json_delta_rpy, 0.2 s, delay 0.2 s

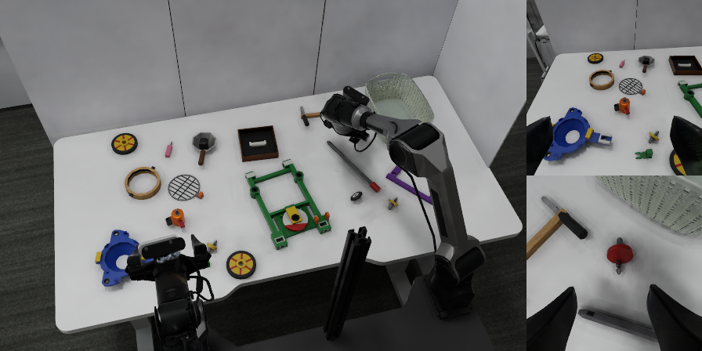R 484 -210 70, 37 -34 -86, -76 -65 -7, 60. L 116 309 264, 89 4 -45, 2 -100 -6, 100. Camera -433 230 1231, 57 -12 -81, -21 -98 0

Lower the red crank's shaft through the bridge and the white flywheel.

{"right": {"rotation": {"roll": 0.0, "pitch": 0.3, "yaw": -0.1}, "grip": 0.59}}
